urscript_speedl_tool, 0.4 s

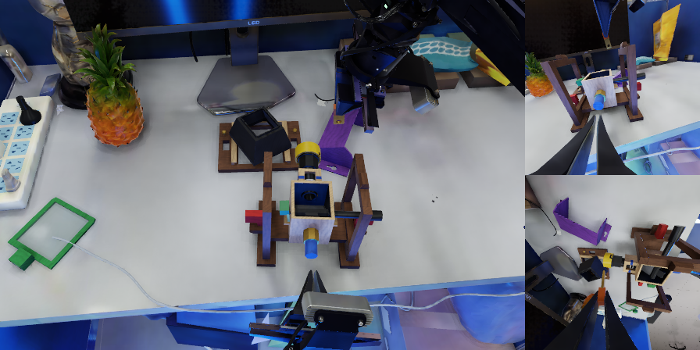R 109 404 429, -22 96 19, -1 19 -98, 9. L 70 538 228, 3 0 100, 98 19 -3, 6. Camera 607, 0 80 61, 100 0 0

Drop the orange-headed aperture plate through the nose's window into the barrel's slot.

speedl(in_tool([-0.056, 0.066, 0.052, -0.25, -0.21, 0.08]), a=5) # right
rq_move(255) # right
speedl(in_tool([0.000, 0.000, 0.000, 0.00, 0.00, 0.00]), a=5) # left
rq_move(241) # left
